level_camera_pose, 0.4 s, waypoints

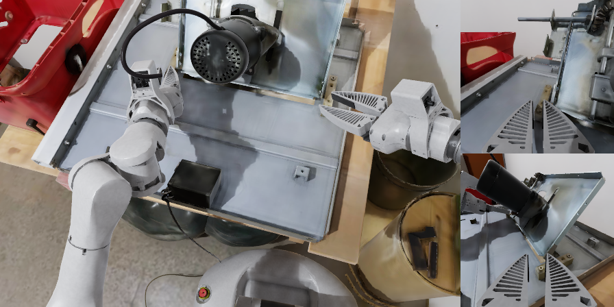R 154 623 408, -65 42 63, 69 0 72, 32. L -208 638 524, -6 45 89, 100 0 7, 18. Camera 827, -8 90 44, 100 9 0
R539656352435542563569500572032 L448660381494545589600500507018

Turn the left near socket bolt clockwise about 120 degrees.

R539656352435542563569500572034 L448659381494545589600500506018
